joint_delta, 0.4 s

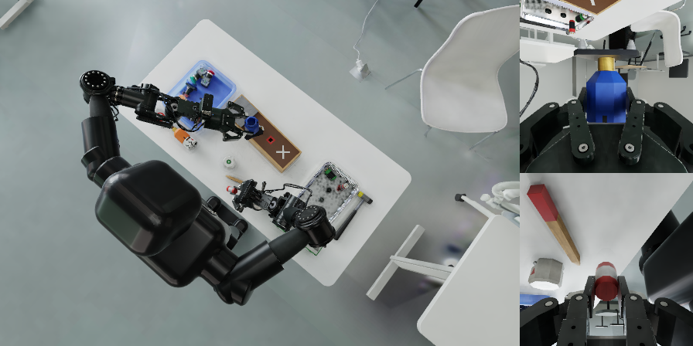R joints 88 -17 -50 100 -112 -16 6, 195 -33 73, -16 65 -74, -97 -22 1, 25. L joints -59 49 -11 -112 101 -1 5, 396 50 267, 55 -76 -34, 81 59 -1, 50. Camera 143 -203 1316, 14 11 -98, 65 -76 0

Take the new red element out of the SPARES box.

R440541495417469468513475 L500500500500500500500458
